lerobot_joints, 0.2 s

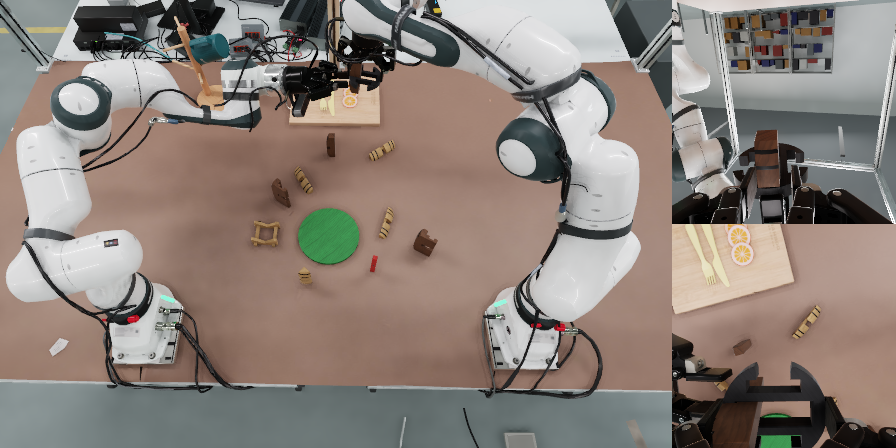R joints 39 27 0 -67 0 94 55, 530 -84 365, -1 -1 -100, -25 -97 1, 84. L joints 18 66 -67 -92 -62 128 -49, 547 -32 340, -22 -95 22, 98 -22 1, 33. Camera -281 -27 1123, 44 2 -90, 2 -100 -1
{"right_j1.pos": 39.4, "right_j2.pos": 27.0, "right_j3.pos": 0.0, "right_j4.pos": -67.3, "right_j5.pos": -0.1, "right_j6.pos": 93.6, "right_j7.pos": 54.6, "right_grip.pos": 93, "left_j1.pos": 17.8, "left_j2.pos": 66.4, "left_j3.pos": -66.8, "left_j4.pos": -91.8, "left_j5.pos": -61.6, "left_j6.pos": 128.4, "left_j7.pos": -49.1, "left_grip.pos": 37}

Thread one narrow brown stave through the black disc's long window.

{"right_j1.pos": 39.6, "right_j2.pos": 27.0, "right_j3.pos": 0.2, "right_j4.pos": -67.5, "right_j5.pos": -0.1, "right_j6.pos": 95.0, "right_j7.pos": 54.2, "right_grip.pos": 49, "left_j1.pos": 19.7, "left_j2.pos": 65.8, "left_j3.pos": -66.4, "left_j4.pos": -93.9, "left_j5.pos": -61.4, "left_j6.pos": 127.5, "left_j7.pos": -48.7, "left_grip.pos": 37}
